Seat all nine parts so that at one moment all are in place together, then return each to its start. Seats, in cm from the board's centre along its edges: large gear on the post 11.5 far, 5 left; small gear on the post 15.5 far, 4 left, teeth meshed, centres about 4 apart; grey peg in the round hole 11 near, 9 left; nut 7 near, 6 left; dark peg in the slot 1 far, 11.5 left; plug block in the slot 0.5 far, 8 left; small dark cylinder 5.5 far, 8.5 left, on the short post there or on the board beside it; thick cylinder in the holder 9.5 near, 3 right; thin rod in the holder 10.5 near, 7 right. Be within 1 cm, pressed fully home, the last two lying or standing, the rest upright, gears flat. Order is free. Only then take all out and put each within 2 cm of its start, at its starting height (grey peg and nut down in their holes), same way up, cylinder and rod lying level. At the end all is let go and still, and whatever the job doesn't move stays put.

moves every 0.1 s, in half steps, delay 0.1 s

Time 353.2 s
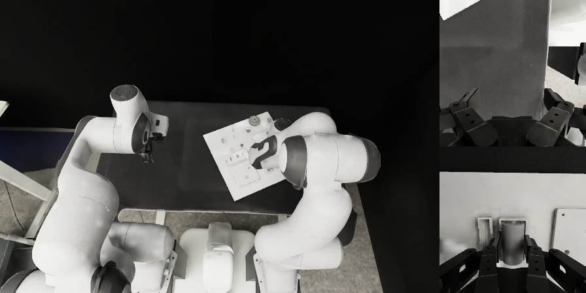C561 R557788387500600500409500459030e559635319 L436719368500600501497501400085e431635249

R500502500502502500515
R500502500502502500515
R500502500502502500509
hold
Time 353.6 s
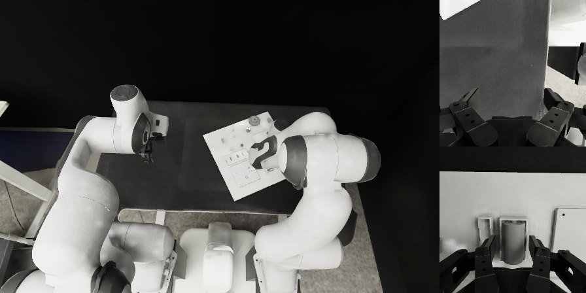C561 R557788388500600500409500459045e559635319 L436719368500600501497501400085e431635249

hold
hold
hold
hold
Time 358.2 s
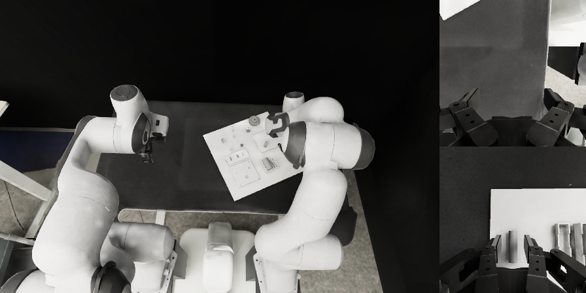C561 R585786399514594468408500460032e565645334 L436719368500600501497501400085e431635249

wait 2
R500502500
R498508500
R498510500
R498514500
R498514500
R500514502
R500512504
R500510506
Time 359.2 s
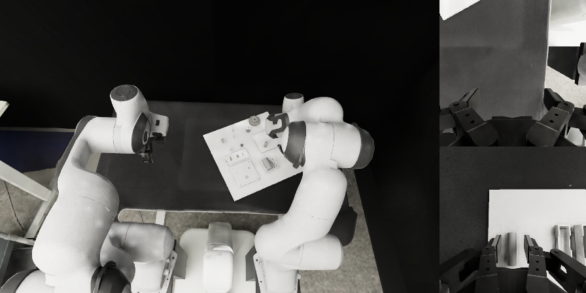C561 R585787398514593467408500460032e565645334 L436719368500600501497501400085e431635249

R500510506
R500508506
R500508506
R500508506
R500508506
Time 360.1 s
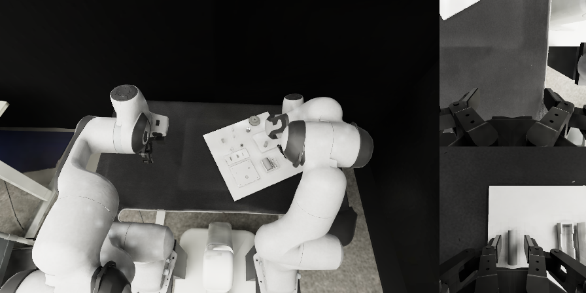C561 R585789399514594468408500460032e565646335 L436719368500600501497501400085e431635249

hold
hold
hold
R500498500500500500468
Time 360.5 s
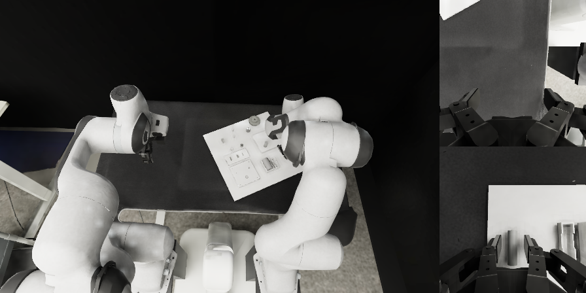C561 R585790399514594468408500460031e565646335 L436719368500600501497501400085e431635249

R500498500500500500468
R500498500500500500469
R500498500500500500485
R500498498500500500487
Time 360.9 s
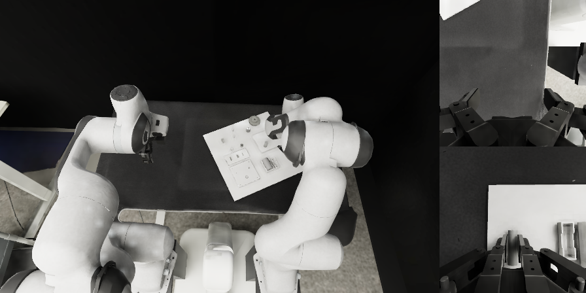C561 R585789399514594468408500460014e565646335 L436719368500600501497501400085e431635249

R500498498500500500487
R500498498500500500487
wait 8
R500480500
R500460500
R488428493
R477400483
R444410462
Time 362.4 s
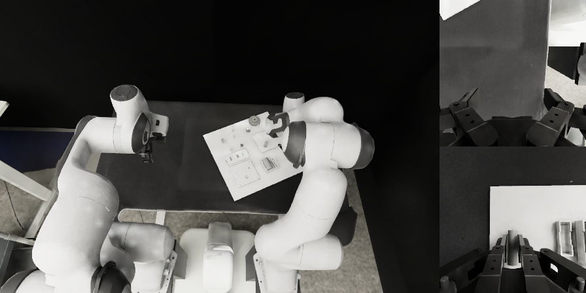C561 R585784400513594469408500462014e564643332 L436719368500600501497501400085e431635249

R411430442
R399464428498494500490
R398488422
R427516437
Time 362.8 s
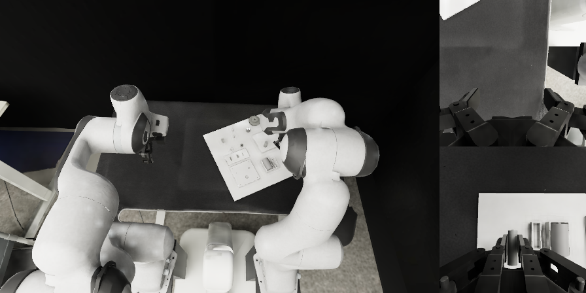C561 R573775394513594469409499459014e561638325 L436719368500600501497501400085e431635249

R456536458
R481544477
R495546488
R498538494
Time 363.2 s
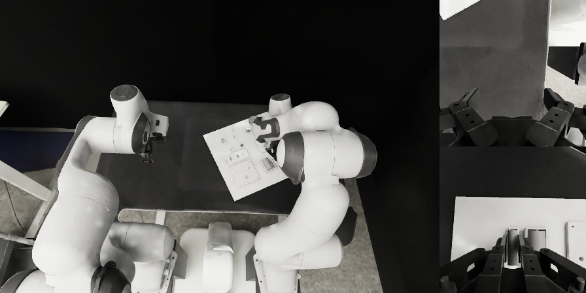C561 R568779389513594468409499459014e559637323 L436719368500600501497501400085e431635249

R500530498
R502522498
R502518500
R502514500
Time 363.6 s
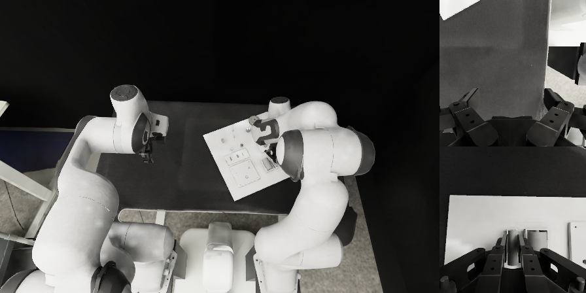C561 R568782389513594468409499459014e559638325 L436719368500600501497501400085e431635249

R502514500
R500514500
R500514500
R502516500
R502516500
R502514500
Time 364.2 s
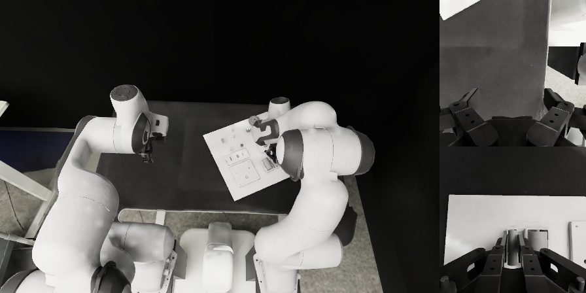C561 R567783389513594468409499459014e559638326 L436719368500600501497501400085e431635249

R502512500
R502510500
R502508500
R502506500
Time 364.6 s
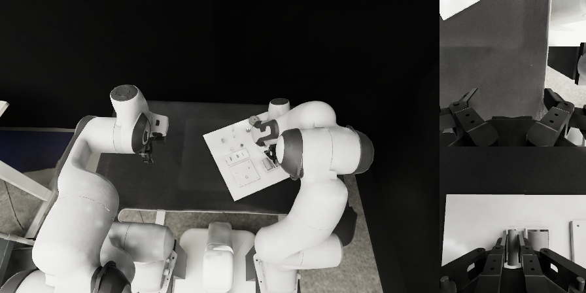C561 R567784389513594468408499460014e559639326 L436719368500600501497501400085e431635249

R502506500
hold
hold
hold
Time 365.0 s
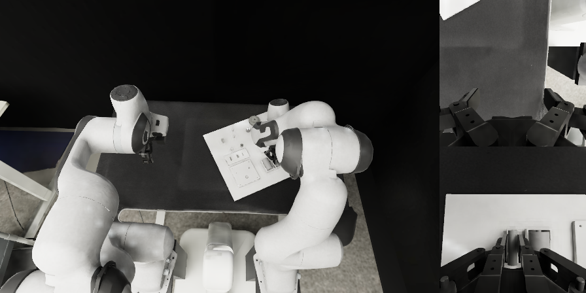C561 R568785389514594468409500460014e559639327 L436719368500600501497501400085e431635249

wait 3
R500500502
hold
R502502502
hold
R500504502
R500504500
R500506500
R500506500
R500506500
R500506500
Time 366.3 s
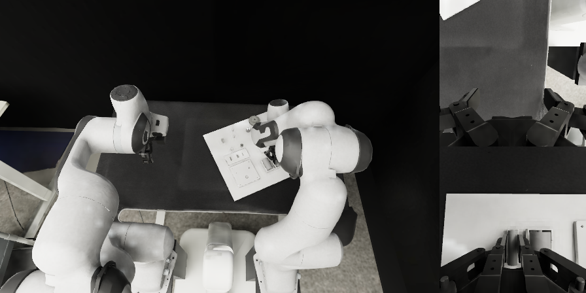C561 R568785389514594469409500459014e559639327 L436719368500600501497501400085e431635249

R500504502
R500504502
hold
R500502502
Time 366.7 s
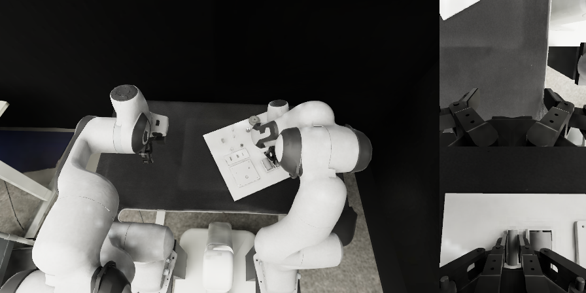C561 R568786389514594468409500459014e559640328 L436719368500600501497501400085e431635249

hold
R500502502
hold
R500502502
R500504502
R500504502
R500504502
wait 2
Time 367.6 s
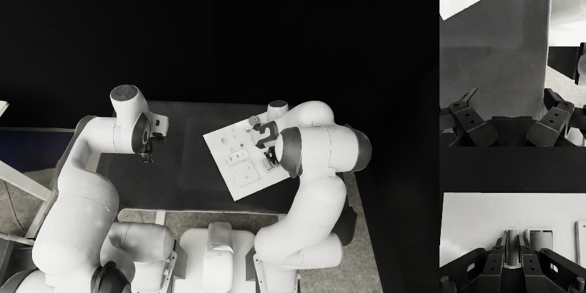C561 R568787389514594468409500459014e559640328 L436719368500600501497501400085e431635249

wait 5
R500504500
R500508500
R500512500
R500512500
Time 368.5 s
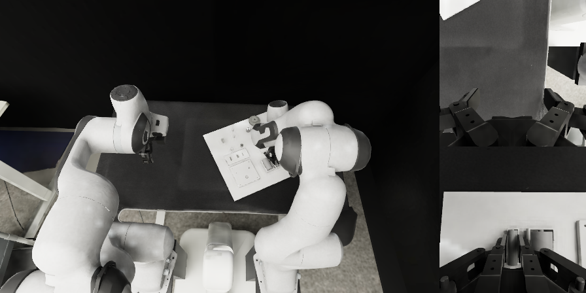C561 R568788389514594468409500459014e559641329 L436719368500600501497501400085e431635249

R500512500
R500512502
R500510502
R500510502
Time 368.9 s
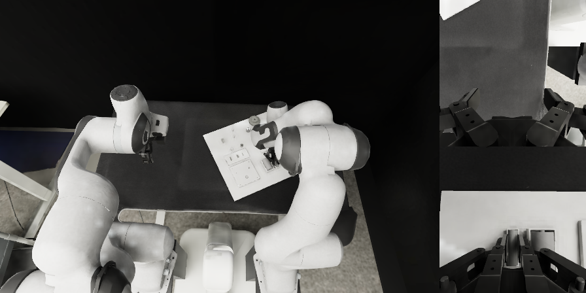C561 R568789389514594468409500459014e559641330 L436719368500600501497501400085e431635249

R500510502
R500510502
R500510502
R500510502
R500510502
R500510502
R500510502
R500510502
R500506502
R500500500
R500500500500500500514
R500500500500500500505
R500500500500500500505
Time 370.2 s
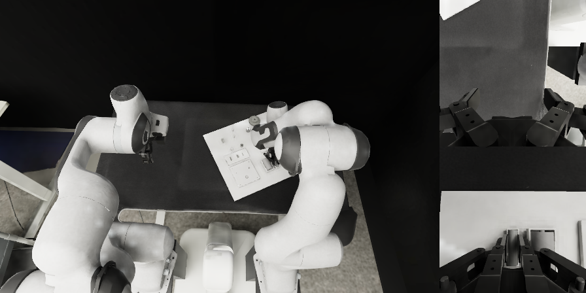C561 R568789389514594468409500459021e559641330 L436719368500600501497501400085e431635249

hold
hold
hold
hold
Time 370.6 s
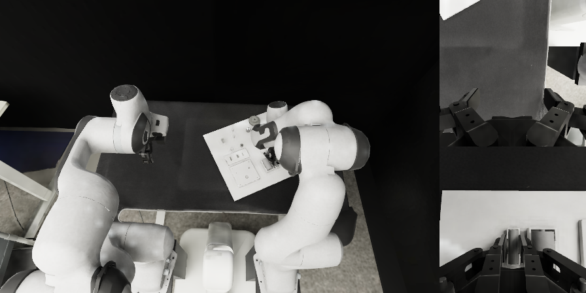C561 R568788389514594468409500459019e559640328 L436719368500600501497501400085e431635249

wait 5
R500482500
R500462500
R498428502504500504500
R496394504508500506500
R485398521516500509530
R474414535521500513530
R458446554525498517529
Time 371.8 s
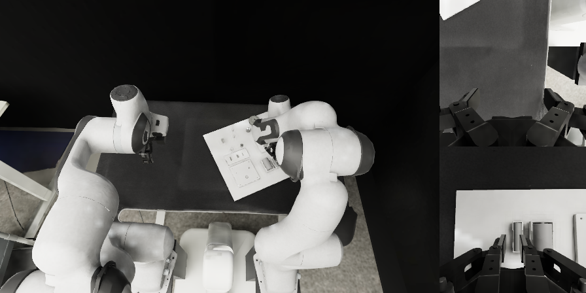C561 R568777395514596475408503461033e559637324 L436719368500600501497501400085e431635249

R447474570525496519515
R444492583527496519500
R444498591525496519500
R454502580525496519500
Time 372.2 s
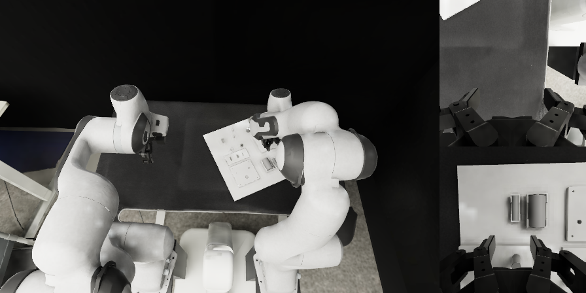C561 R561773405508599489408503461048e558636322 L436719368500600501497501400085e431635249

R465504566525496517500
R478512539517496513500
R489518519510496510500
R494540506504496508500
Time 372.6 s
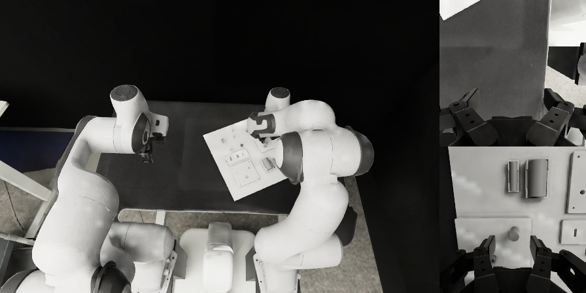C561 R557775414503600499408503461048e558638325 L436719368500600501497501400085e431635249

R494558500502496508500
R496560498500496506500
R498556496500496506500
R500538498500496506500
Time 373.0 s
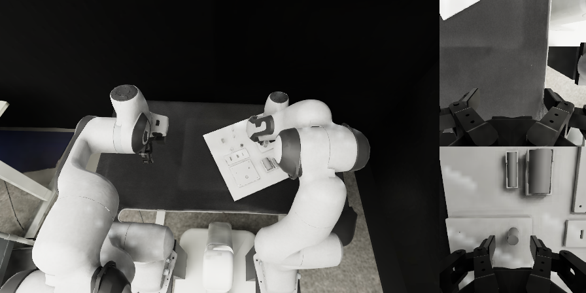C561 R556783413502600499408502461048e558640328 L436719368500600501497501400085e431635249

R502518502500496504500
R502504504
R504498506
R504496508502496504500
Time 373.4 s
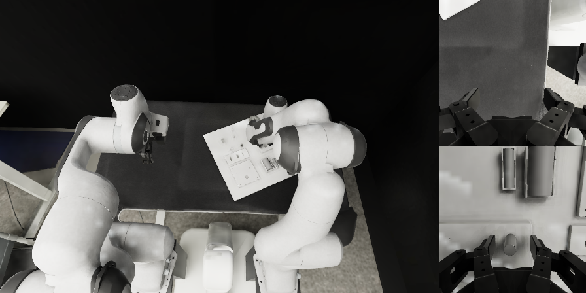C561 R556786413502600499408501461048e558642331 L436719368500600501497501400085e431635249

R504498506502496504500
R504500506502496504500
R504500506
R504502506
R504502504
R504502504
R504502504
R504502504
R502504504
R502504504
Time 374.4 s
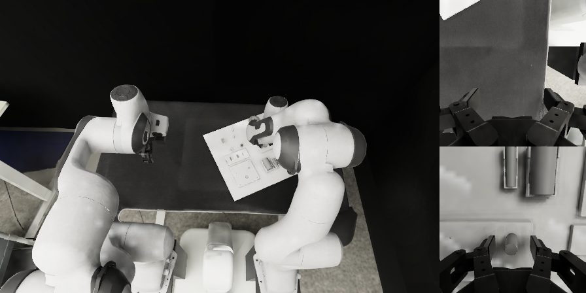C561 R556786413501600500408501460048e559642331 L436719368500600501497501400085e431635249

R500504502
hold
hold
hold
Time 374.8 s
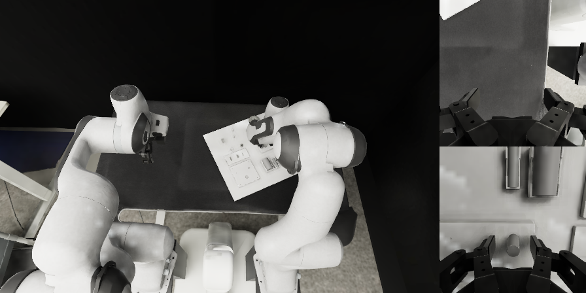C561 R557787413501600500409500459048e559643332 L436719368500600501497501400085e431635249

hold
hold
hold
hold
hold
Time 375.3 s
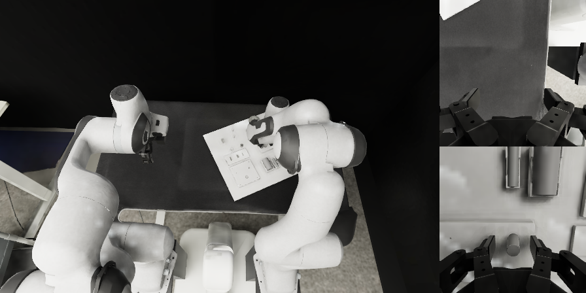C561 R557787414500600500409500459048e559643332 L436719368500600501497501400085e431635249

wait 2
R498500500500500500460
R498500500500500500460
R500500500500500500460
R500500500500500500469
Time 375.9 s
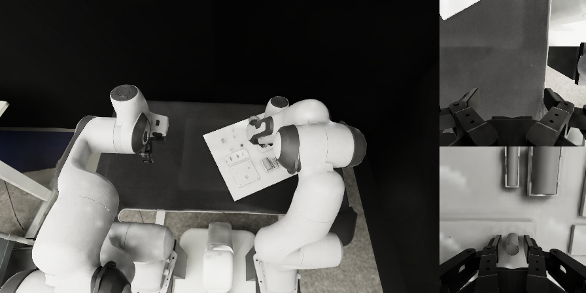C561 R556787414500600500409500459015e559643332 L436719368500600501497501400085e431635249

R502500500500500500485
R502500500500500500485
R500500500500500500485
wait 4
R502478500
R502458500
R502434500
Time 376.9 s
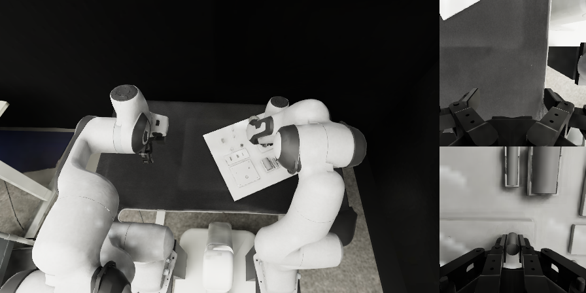C561 R556787414500600500409500459015e559642331 L436719368500600501497501400085e431635249

R502412500
R491420484
R482436467
R456462416
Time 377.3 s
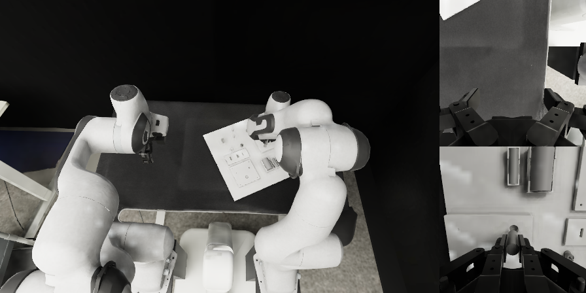C561 R556778415500600501409500459015e558639327 L436719368500600501497501400085e431635249

R434482369
R414490330
R403486312
R403490308502506498490
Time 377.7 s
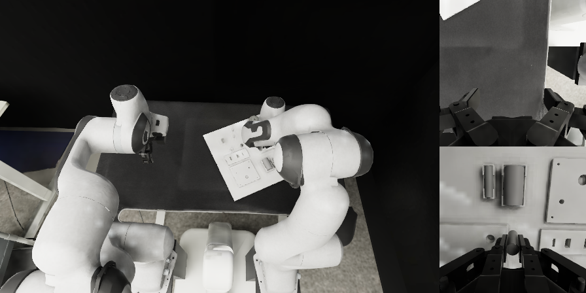C561 R545779400499600498410498457015e555635319 L436719368500600501497501400085e431635249

R410494314504506498490
R433502349504506498490
R457510382504506498490
R483510427504508498490
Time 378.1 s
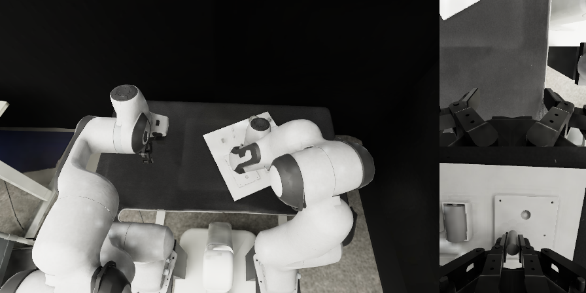C561 R531780378499600498410499457015e552630309 L436719368500600501497501400085e431635249

R498508458504508498490
R503504478504508498490
R503502484502506498490
R503504486
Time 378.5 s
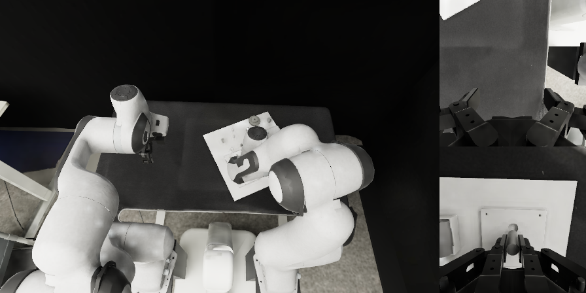C561 R530782374499600499409499458015e551630307 L436719368500600501497501400085e431635249

R503506484
R503508484
R503510486
R503510486
R503510486
R505508486
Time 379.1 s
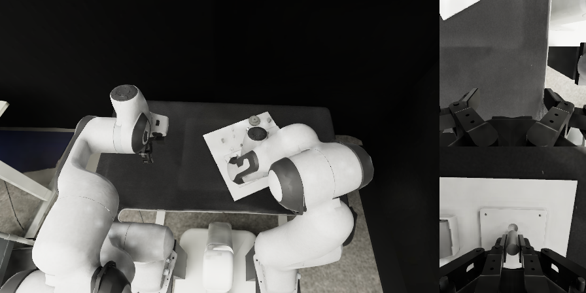C561 R530783374499600499409499458015e551630308 L436719368500600501497501400085e431635249

R505508486
R505506486
R505506488
R505506488
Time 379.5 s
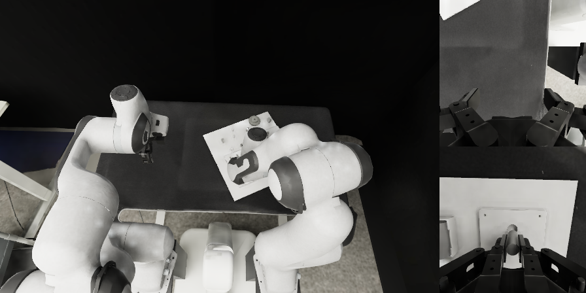C561 R530783374499600499409499458015e551630309 L436719368500600501497501400085e431635249

R505506488
R505506488
R502504490
R500502494
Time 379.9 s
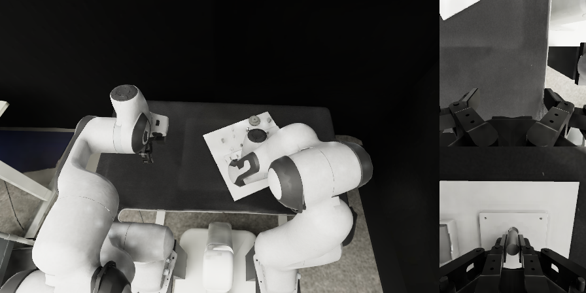C561 R531784372500600499408500460015e551630309 L436719368500600501497501400085e431635249

R498500498
R500500500
hold
hold
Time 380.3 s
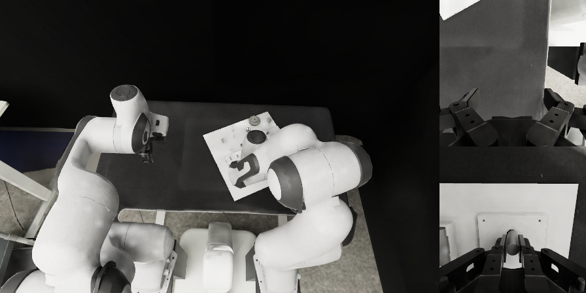C561 R531784372500600500409500460015e551631309 L436719368500600501497501400085e431635249

R502502500
hold
hold
R500504500
hold
R500504500
R500504500
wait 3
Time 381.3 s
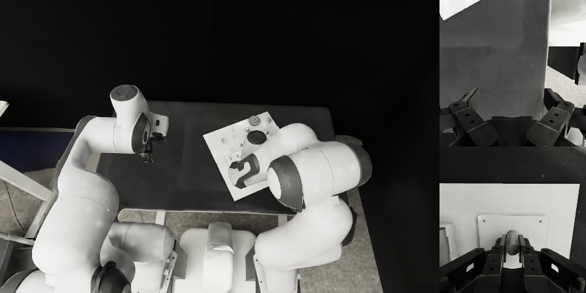C561 R531785372500600500409500460015e551631310 L436719368500600501497501400085e431635249

hold
R500502502
R500504502
R500506502
R500508502
R500510502
R500510502
R500508502
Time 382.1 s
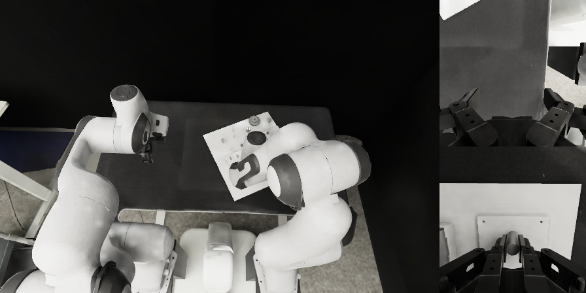C561 R531786372500600500409500460015e551631311 L436719368500600501497501400085e431635249

R500508502
R500506502
R500506502
R500506502
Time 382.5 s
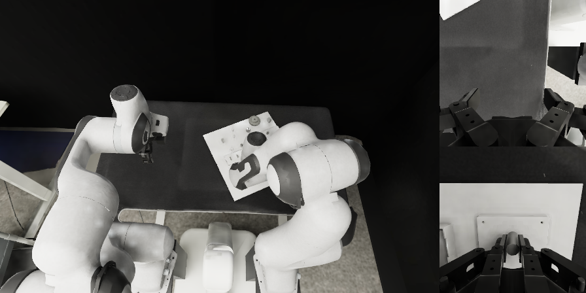C561 R531787372500600500409500460015e551631311 L436719368500600501497501400085e431635249

R500506502
R500506502
R500504502
R500504502
R500504502
R500502502
R500500500
R500500500500500500533
R500500500500500500533
R500500500500500500533
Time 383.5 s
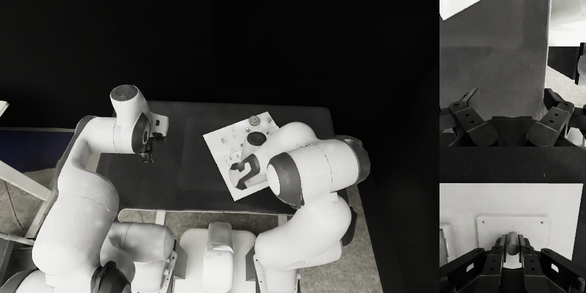C561 R531787372500600500408500460026e551631312 L436719368500600501497501400085e431635249

R498500502500500500523
R496496504500500500510
R496494504
R496492506
